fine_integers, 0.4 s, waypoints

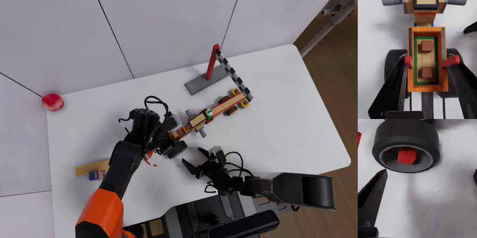R 238 18 52, 76 52 -40, 28 -81 -52, 93. L 321 67 137, 18 -60 -78, -95 -31 2, 45. Camera 177 86 823, 27 -7 -96, -26 -97 0
23805,1834,5237,-22078,-13,-12013,9252,32062,6714,13748,21375,-15359,7369,4530

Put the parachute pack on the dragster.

23876,1792,5225,-21985,90,-12042,9300,32003,6905,12604,21378,-15440,7313,2870
